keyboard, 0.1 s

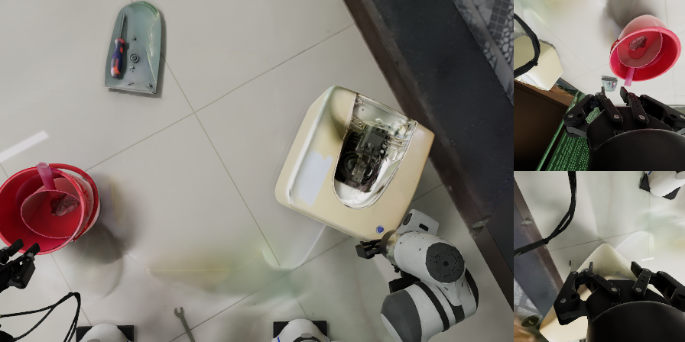R 387 1052 -143, 1 100 -1, -96 1 -29, 87. L -438 937 -136, 35 76 55, -94 29 19, 40. Camera 1336, 7 100 3, 100 -7 0

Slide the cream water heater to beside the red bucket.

R> a8 f1 e1 l1 x1
